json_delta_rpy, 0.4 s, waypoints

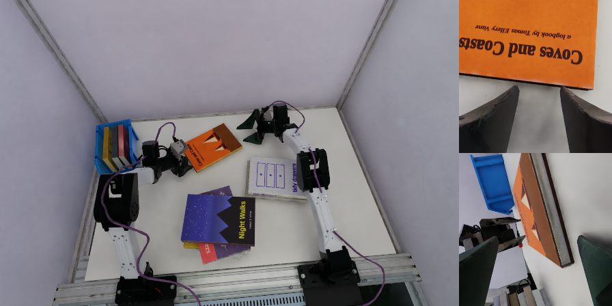R 602 -78 47, 36 86 -35, -12 -33 -94, 84. L 476 173 27, 52 -72 -46, -82 -57 -2, 43. Camera -101 14 976, 54 -2 -84, -7 -100 -2

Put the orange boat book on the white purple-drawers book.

{"right": {"position": {"x": -8.4, "y": 8.5, "z": -8.1}, "rotation": {"roll": 0.4, "pitch": 1.8, "yaw": 1.3}, "grip": 0.98}, "left": {"position": {"x": 12.0, "y": -32.5, "z": -7.0}, "rotation": {"roll": 0.3, "pitch": 0.4, "yaw": 1.4}}}
